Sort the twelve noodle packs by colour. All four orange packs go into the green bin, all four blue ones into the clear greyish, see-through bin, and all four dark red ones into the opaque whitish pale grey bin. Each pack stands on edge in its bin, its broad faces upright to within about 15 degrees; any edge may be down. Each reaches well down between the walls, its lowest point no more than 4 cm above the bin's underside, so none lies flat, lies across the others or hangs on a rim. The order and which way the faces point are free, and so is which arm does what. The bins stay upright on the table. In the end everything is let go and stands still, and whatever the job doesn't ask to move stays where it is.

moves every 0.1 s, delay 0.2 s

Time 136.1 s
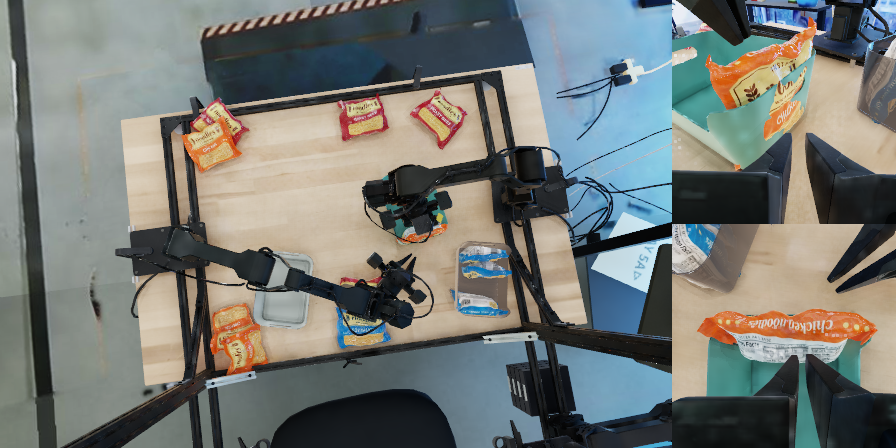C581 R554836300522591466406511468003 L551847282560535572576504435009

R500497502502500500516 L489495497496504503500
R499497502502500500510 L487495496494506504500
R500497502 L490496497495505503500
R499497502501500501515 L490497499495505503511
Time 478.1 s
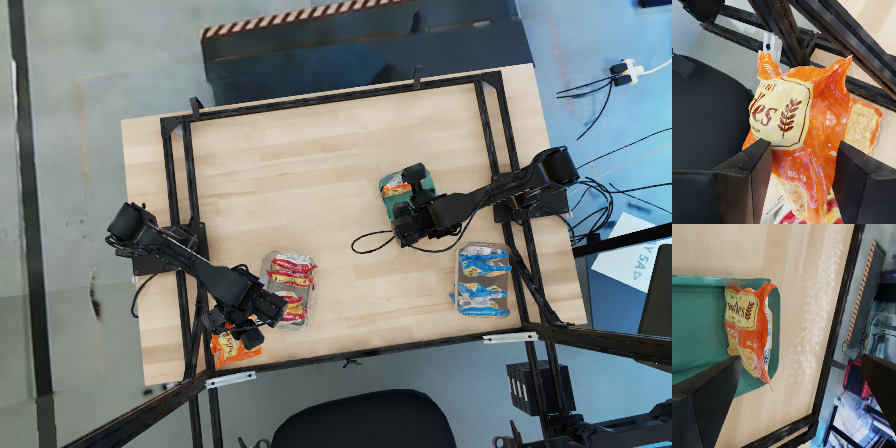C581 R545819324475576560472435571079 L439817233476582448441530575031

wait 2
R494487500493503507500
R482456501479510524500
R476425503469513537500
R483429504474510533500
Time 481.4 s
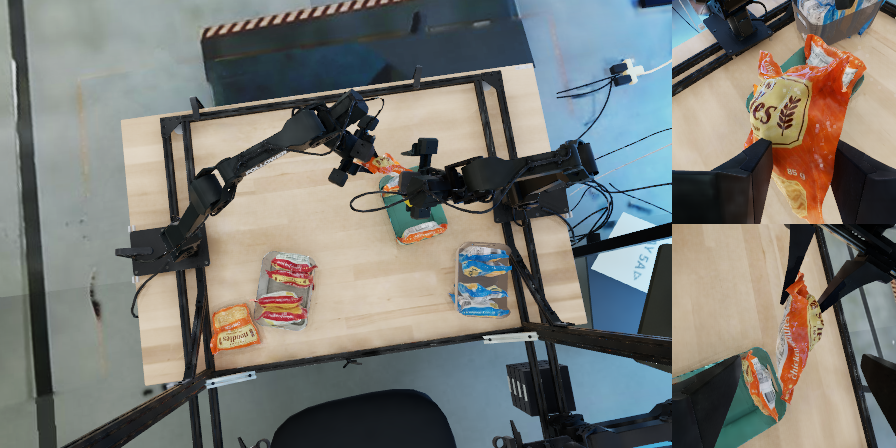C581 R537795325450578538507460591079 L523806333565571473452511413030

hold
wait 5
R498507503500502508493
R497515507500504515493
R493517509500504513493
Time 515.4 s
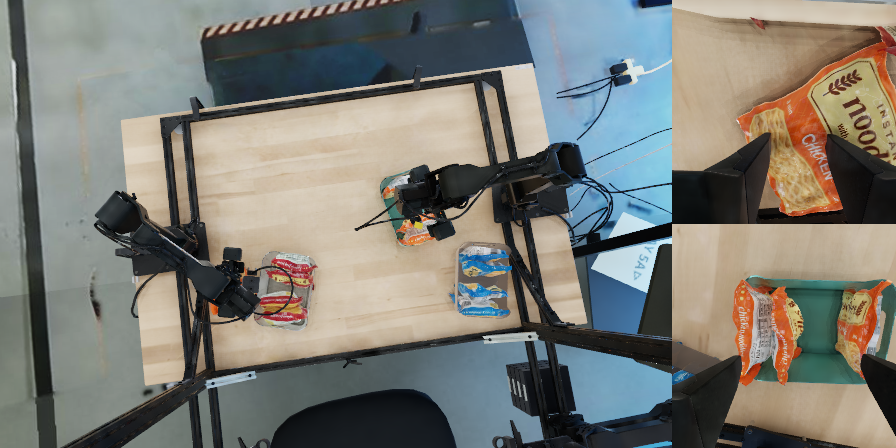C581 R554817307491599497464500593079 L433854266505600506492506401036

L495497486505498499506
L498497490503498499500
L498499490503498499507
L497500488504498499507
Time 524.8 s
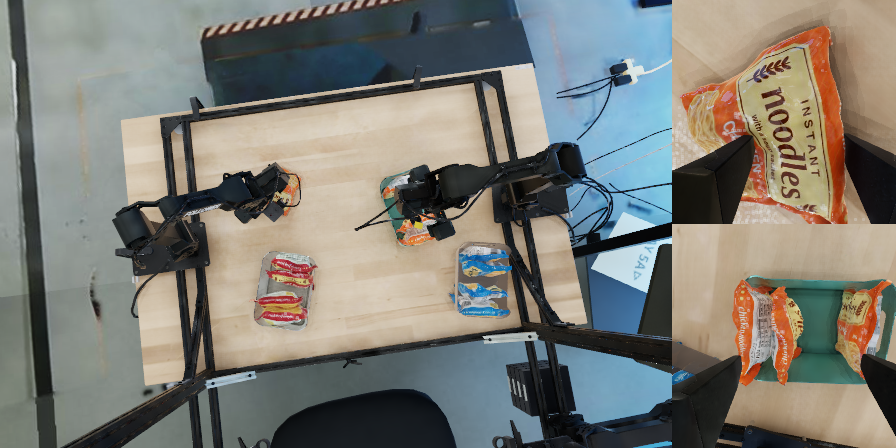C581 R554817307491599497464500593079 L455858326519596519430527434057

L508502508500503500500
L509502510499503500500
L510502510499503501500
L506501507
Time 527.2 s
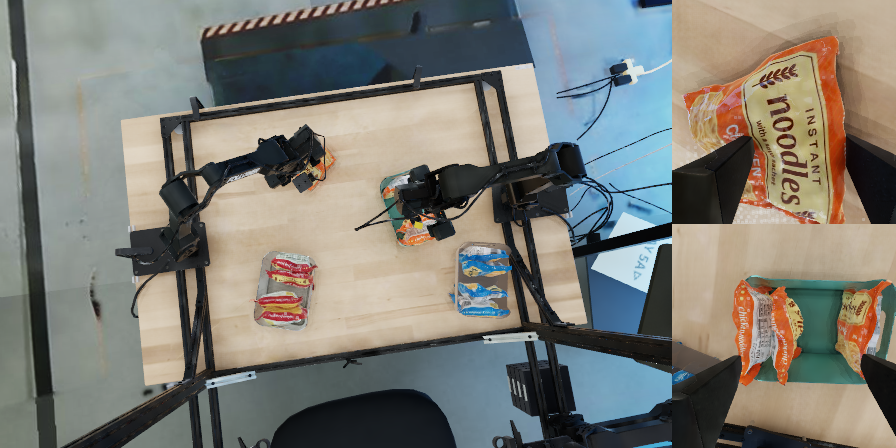C581 R554817307491599497464500593079 L478858346523596513416527452057

L508503505499502501500
L509503506
L511503507
L511504506500502501500
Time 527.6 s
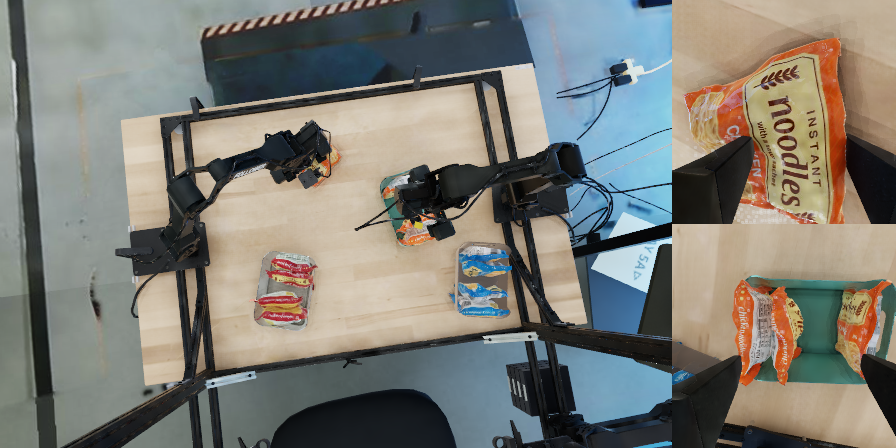C581 R554817307491599497464500593079 L482858348523596513415527454057

L507504504
L507504503
L510504505
L509505505
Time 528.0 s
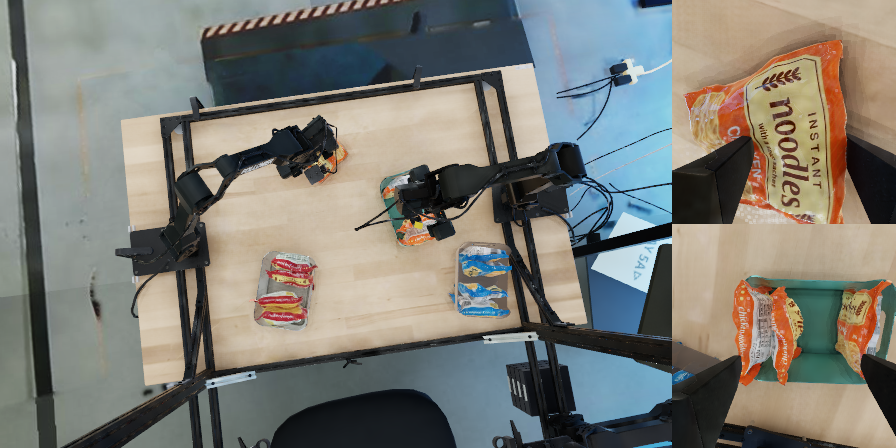C581 R554817307491599497464500593079 L486858351524596512414527456057

L503499501
L498495499
L497491498500499500508
L498487498501497497508
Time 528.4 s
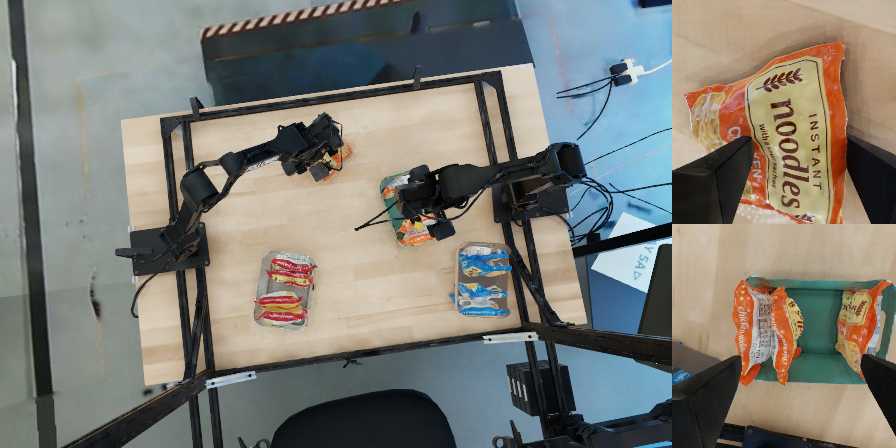C581 R554817307491599497464500593079 L489858353523596512414526457057

L500484498502496496506
L501485499503497496500
L502486499503497495508
L501485499504495494508
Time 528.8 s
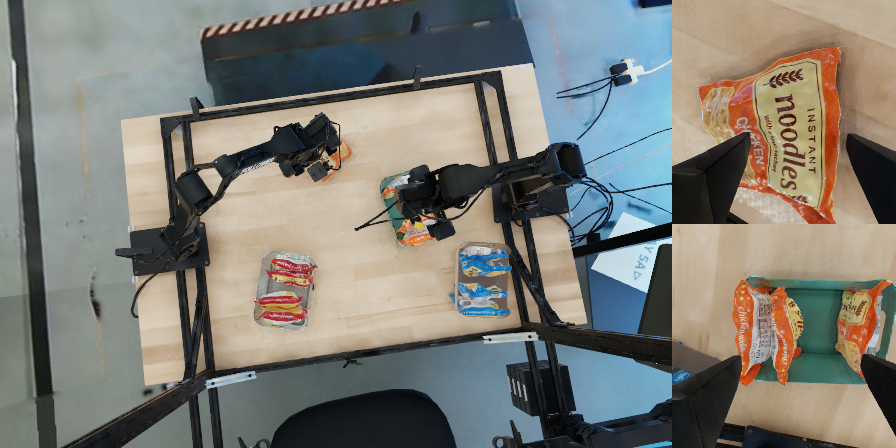C581 R554817307491599497464500593079 L488854352525596514416529454064

L502483499504494494505
L502483499504494494500
L502486500503496495500
L501487500503496495509
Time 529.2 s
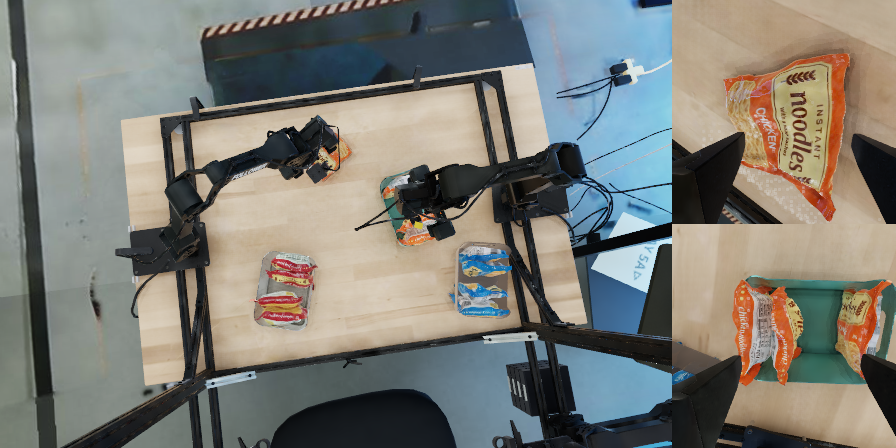C581 R554817307491599497464500593079 L488848351531593521422537450071

L501484500504495495509
L501484499504494494506
L502484498504494494500
L502486499504495495500
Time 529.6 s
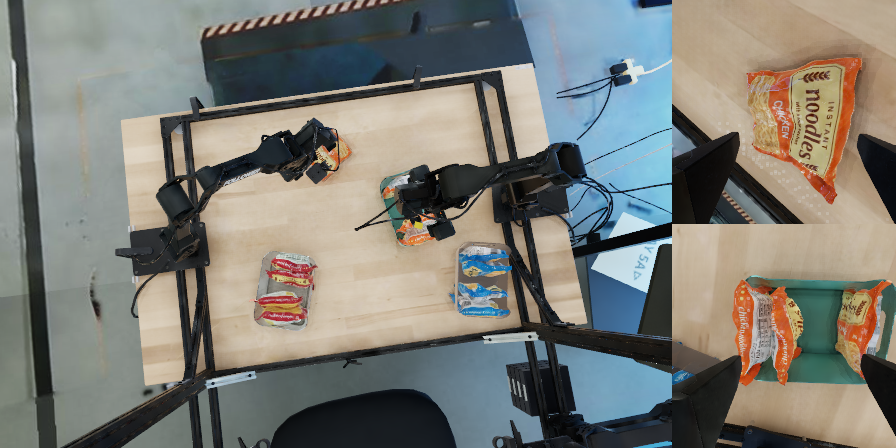C581 R554817307491599497464500593079 L489843351535590527428544447079

L501491500502498497500
L500497500
hold
hold
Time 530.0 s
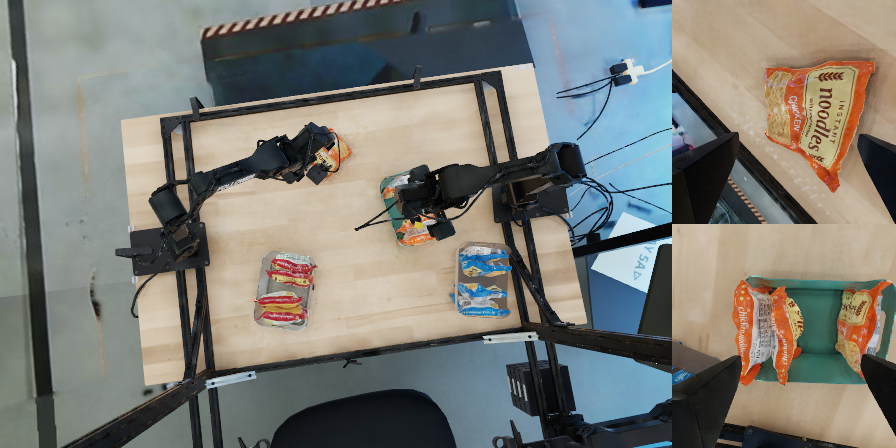C581 R554817307491599497464500593079 L489839351538587532433550445079

L501498500
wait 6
L499506501
L497512503500501500500
L496515504
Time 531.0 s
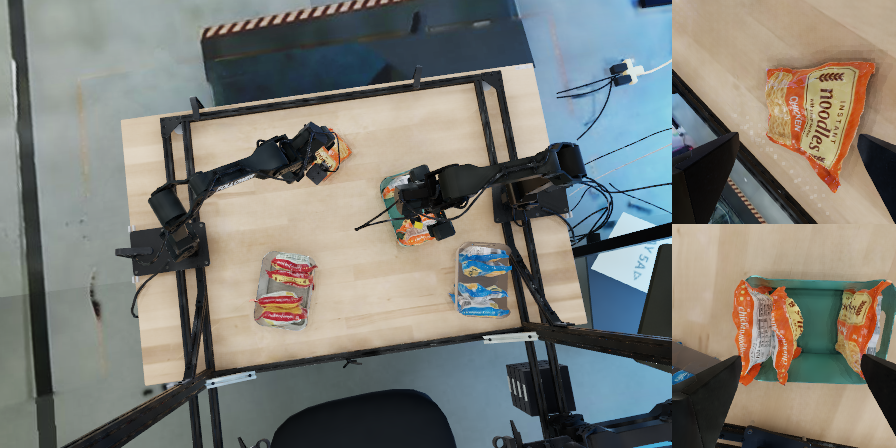C581 R554817307491599497464500593079 L489839351539586532433550445079

L496515503500502501500
L497513502
L498510501
L498509502500501500500
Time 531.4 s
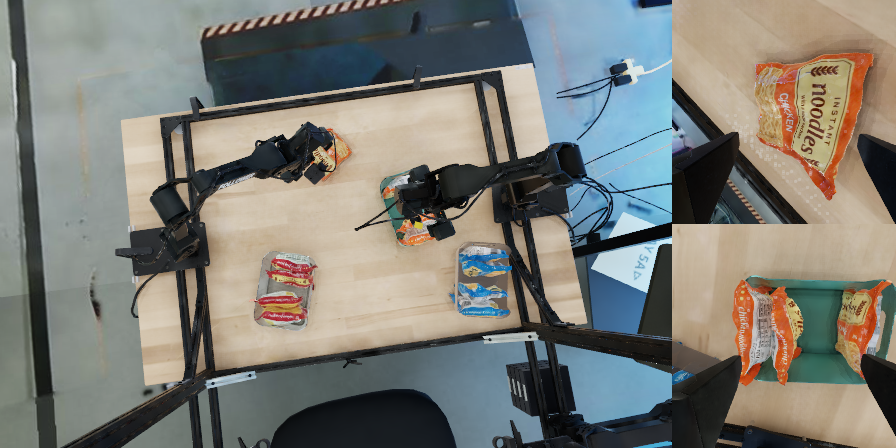C581 R554817307491599497464500593079 L488844352539586532432550446079

L498510502
L498510501
L498508501499501500500
L498507501
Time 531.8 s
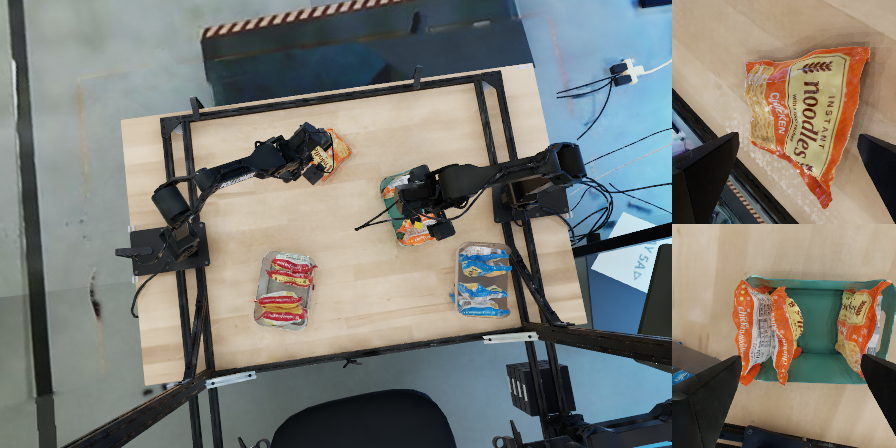C581 R554817307491599497464500593079 L487847353540586532432551447079

L498506501
L498507501500501500500
L499507501
L498506501
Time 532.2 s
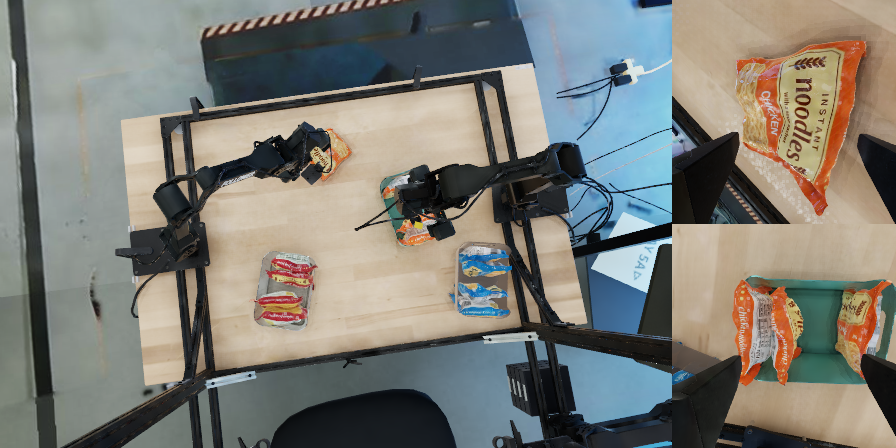C581 R554817307491599497464500593079 L486850353540586531431550448079

L498506500
L499506500
L500506500
L500506500
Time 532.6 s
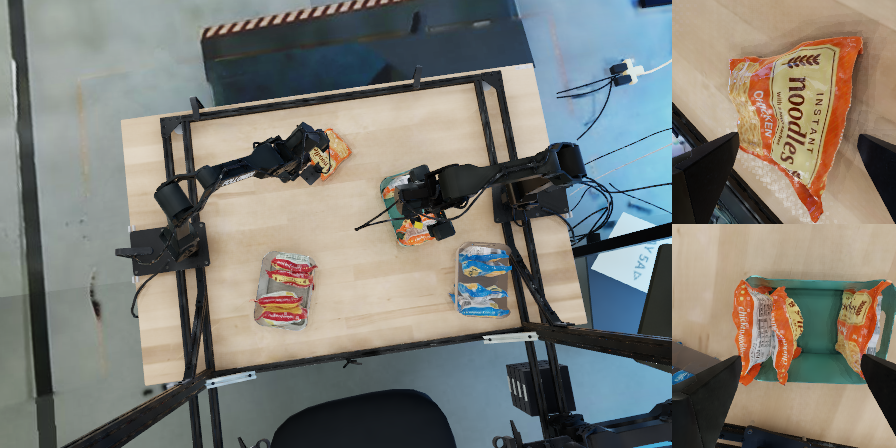C581 R554817307491599497464500593079 L486852353541586530431551448079

L500504500
L500504500
L500505500
L499506500
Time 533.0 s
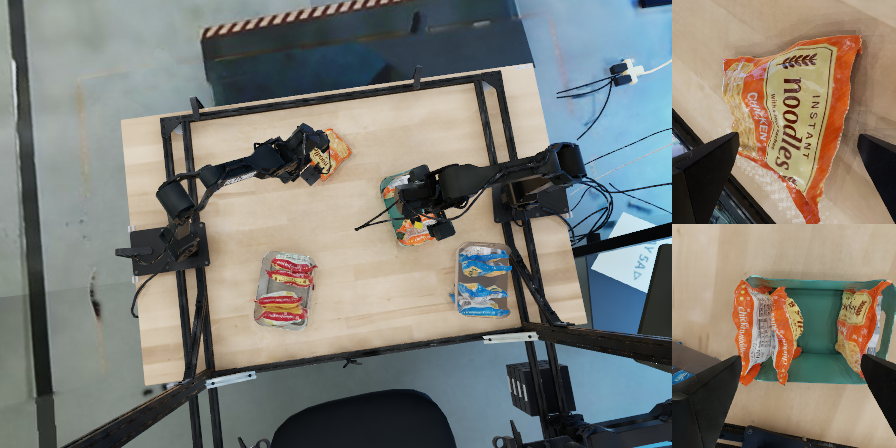C581 R554817307491599497464500593079 L486853353541586530431551448079

L499505500
L500502499
hold
hold
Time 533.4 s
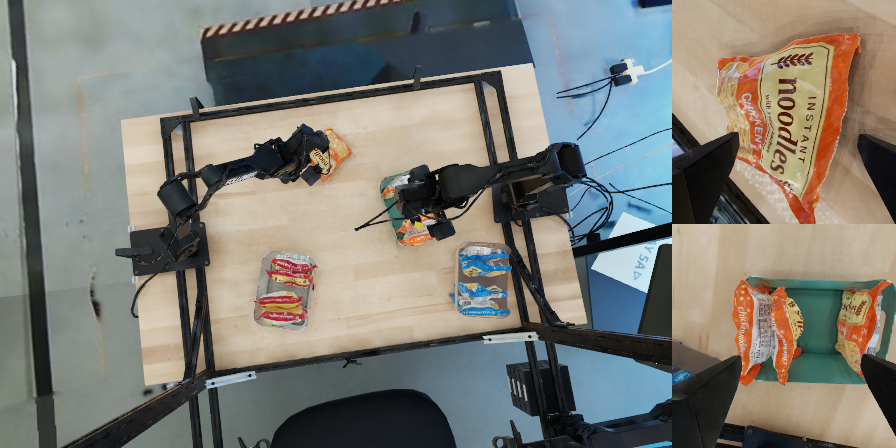C581 R554817307491599497464500593079 L486855353541586530431551448079

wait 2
L500501500
L500502500
L500503500
L500503500
hold
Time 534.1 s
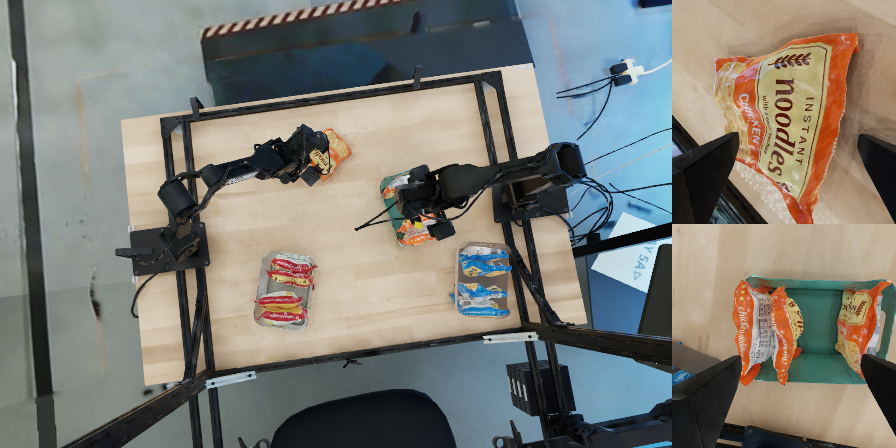C581 R554817307491599497464500593079 L486855353540586530431551448079

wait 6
L500501500
L500503500
L500503500
L499503500
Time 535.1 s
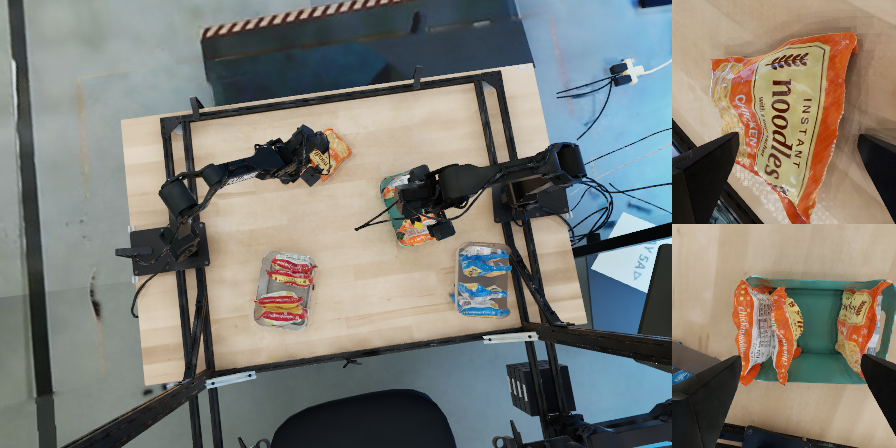C581 R554817307491599497464500593079 L486856353540586530431550448079

L500503500
L499504500
L499505499
L499506499
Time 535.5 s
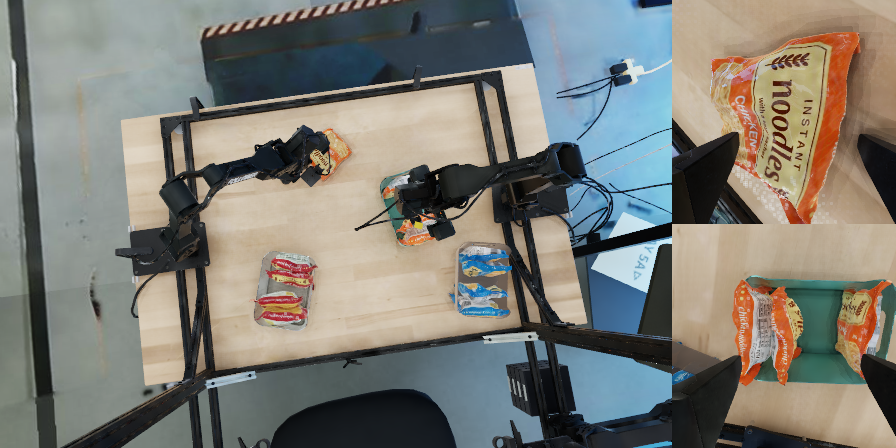C581 R554817307491599497464500593079 L486857354541586531431551449079

L498506498
L498505498
L498505499
L498505499
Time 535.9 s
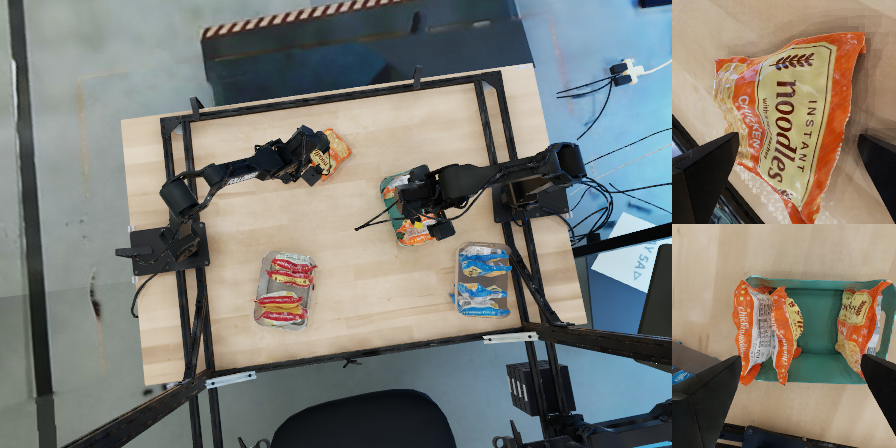C581 R554817307491599497464500593079 L487856354542585531432552449079

L498504498
L498505498
L498506498
L497506498
L497505499
L498505498
L498505498
L498505498
L497505498
L498499499
L497493498
L503494503
L510498507
L510500507
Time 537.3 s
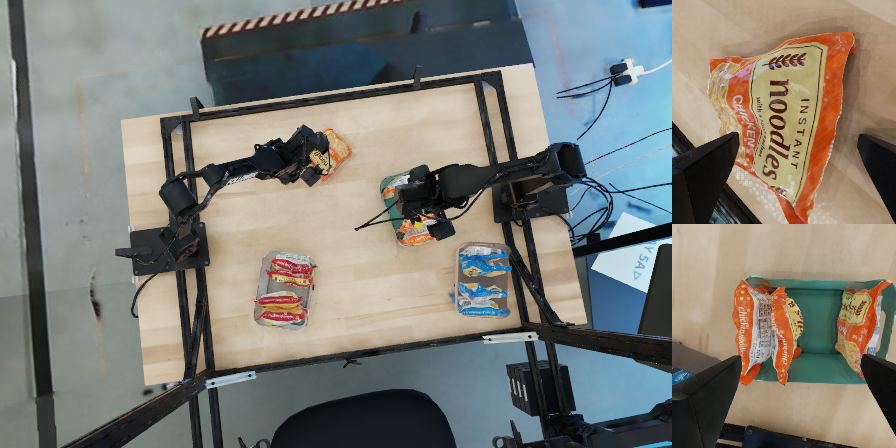C581 R554817307491599497464500593079 L486856353540587530431550448079

L508502506498500503500
L509504506496501506500
L507503505497501504500
L507504505495500508500
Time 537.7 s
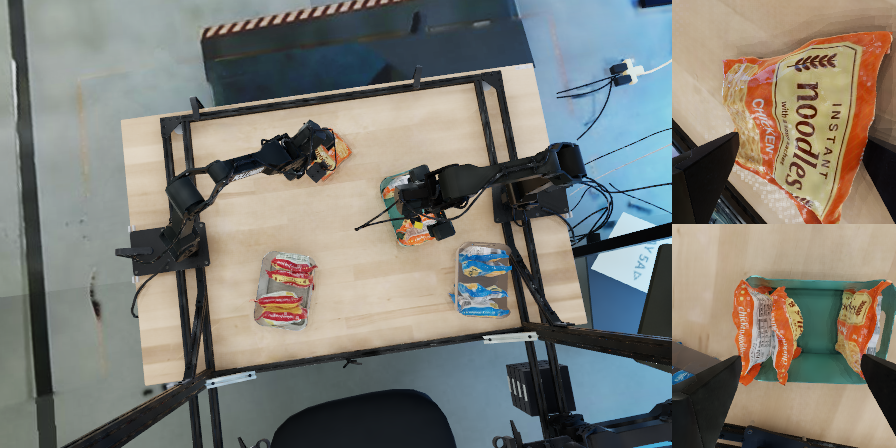C581 R554817307491599497464500593079 L490856356538588528430548447079

L507507505491500514500
L508508506488500517500
L508509505487500516500
L508509505488500516500
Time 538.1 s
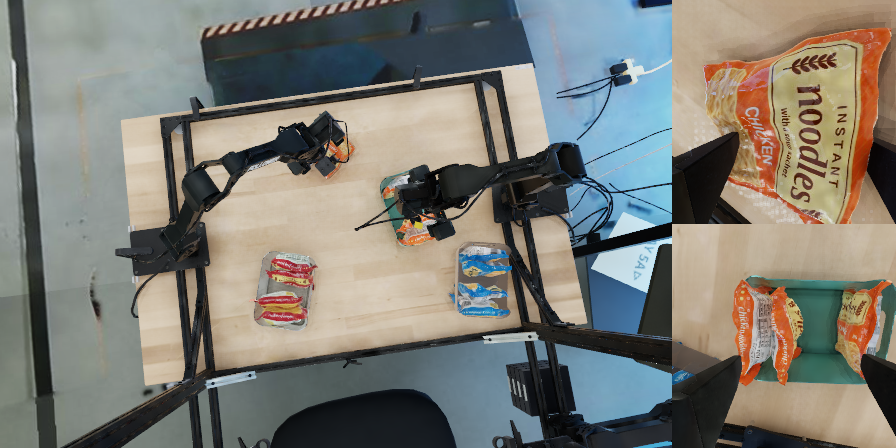C581 R554817307491599497464500593079 L493858358525595519423532444079

L506512504487500518500
L504511503495500508500
L503510502502500497495
L502509502507500490490
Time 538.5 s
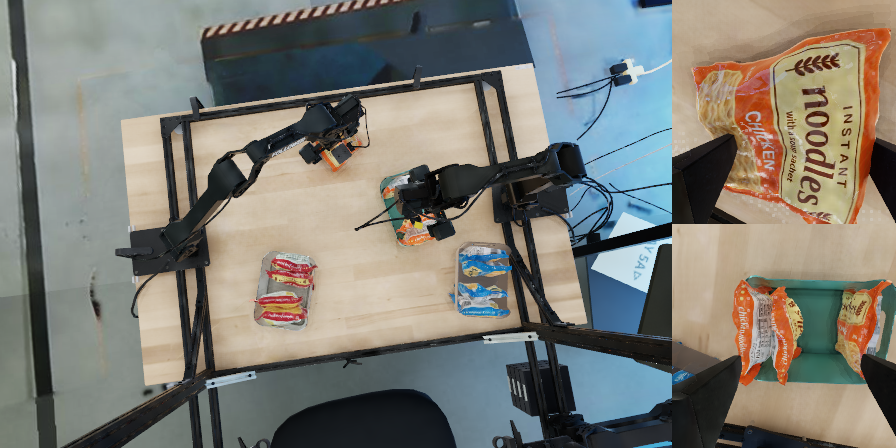C581 R554817307491599497464500593079 L498857362509599507420511441080

L502506502510500487490
L503503502511500485484
L502502502511499485486
L503500503511499485478
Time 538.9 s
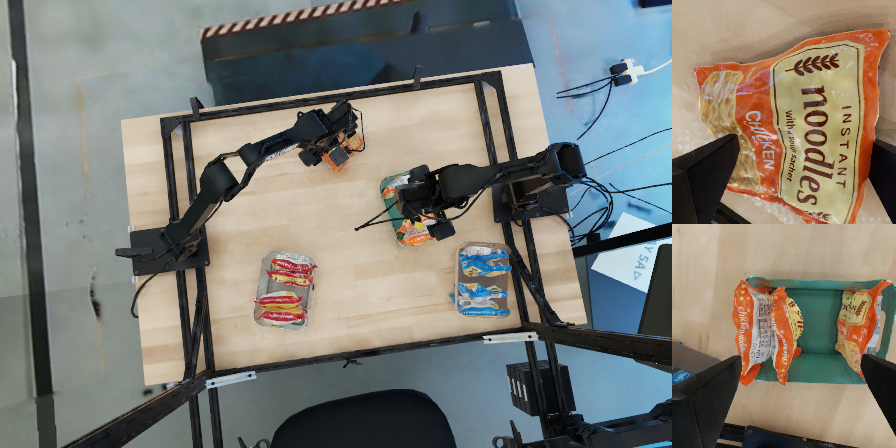C581 R554817307491599497464500593079 L499859363523596517423528443075

L502500502512500484483
L500500500500500500489
L500500500500500500495
L496501495497500505500
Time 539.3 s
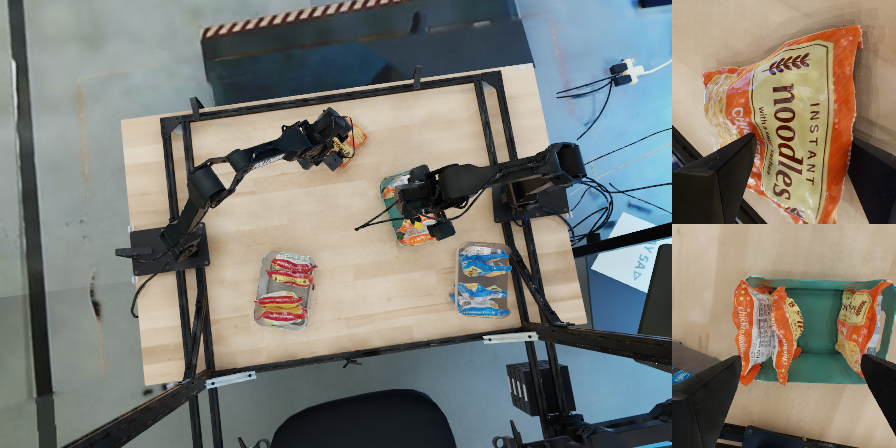C581 R554817307491599497464500593079 L501858364540587529430550448053

L498505496
L498504498
L499502499
L499503499
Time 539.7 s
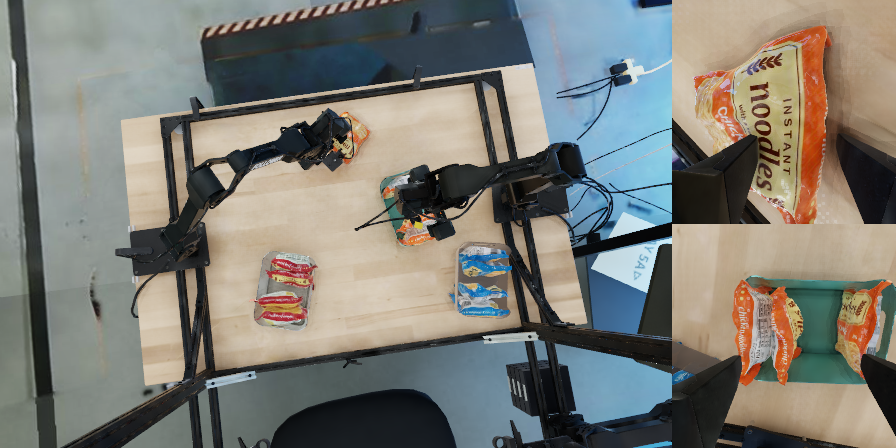C581 R554817307491599497464500593079 L500859364538588529430548447050

L499498500504500495515
L499493501508499489515
L500490502510498486519
L500492502510498486511
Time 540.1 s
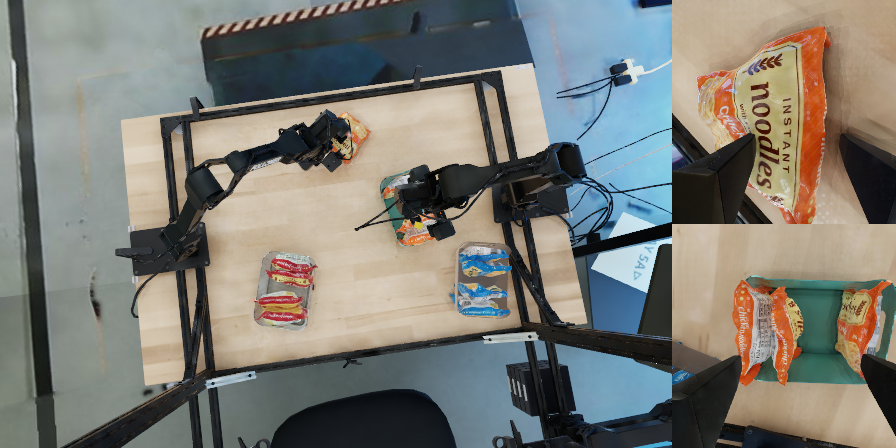C581 R554817307491599497464500593079 L499858364542585532432552449059

L499493501511499486513
L498495500511500486508
L499497499507500492505
L499500499502500497500
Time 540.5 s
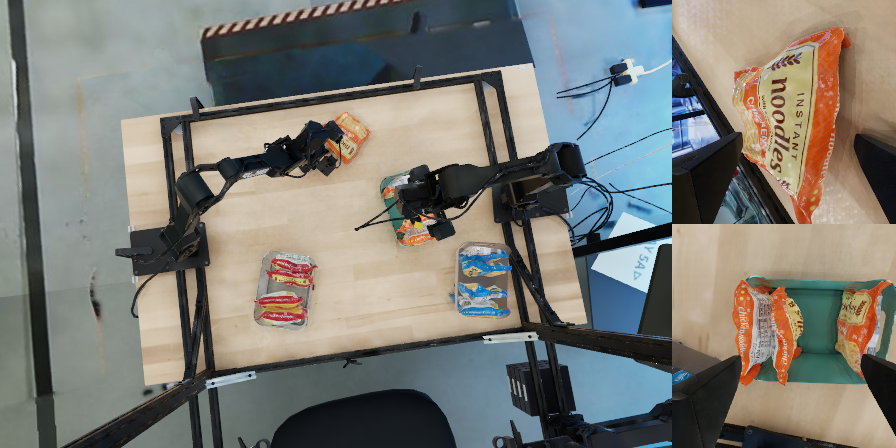C581 R554817307491599497464500593079 L499855364557570544445572457076

hold
hold
hold
hold
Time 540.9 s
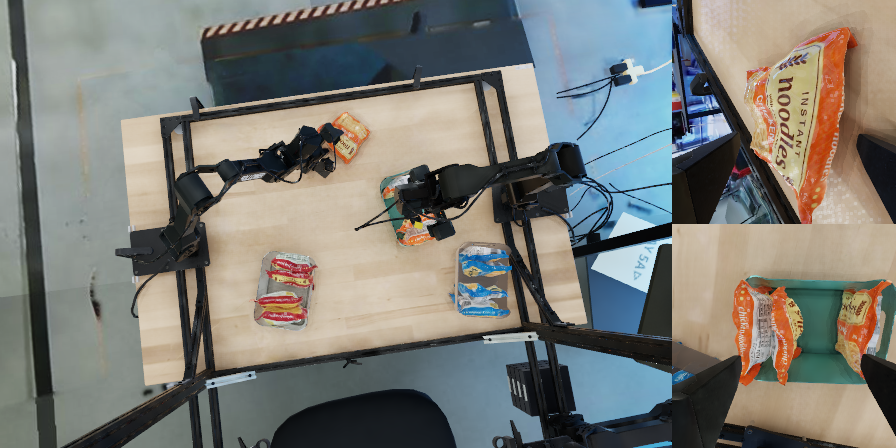C581 R554817307491599497464500593079 L499854364561565546449576460078

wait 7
R499500501
R497499502500503500500
R494500504499508500500
R491500507498513499500
R488500509498517499500
R484499511498520499500
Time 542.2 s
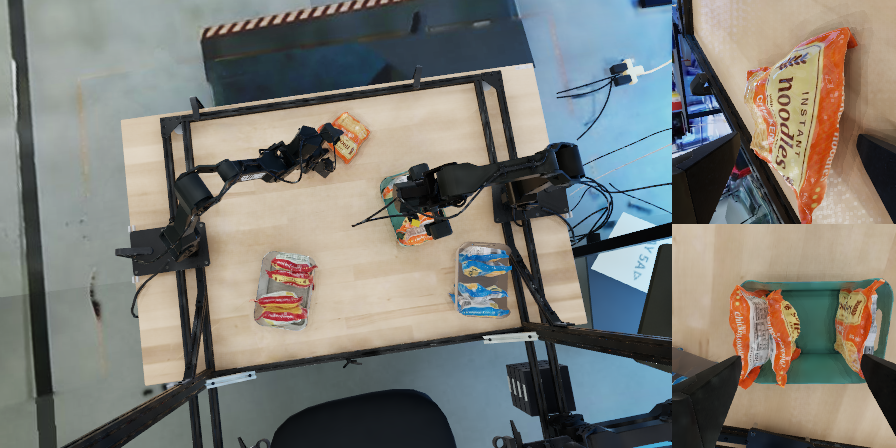C581 R552817308490599497471500596079 L499854364561565546449576460078

R483500513497523499500
R481501516496527499500
R480501519496529498500
R478502522496532498500
